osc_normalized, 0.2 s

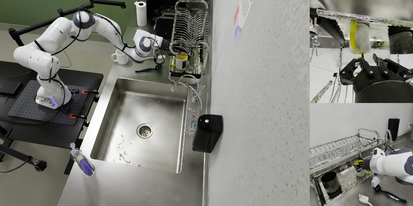R 744 454 160, 90 13 -42, -14 99 1, 40. Camera 751 -725 1194, -9 56 -82, 99 16 0

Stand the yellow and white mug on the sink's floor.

[0.024, 0.000, -0.011, 0.000, 0.000, 0.000, 0.08]
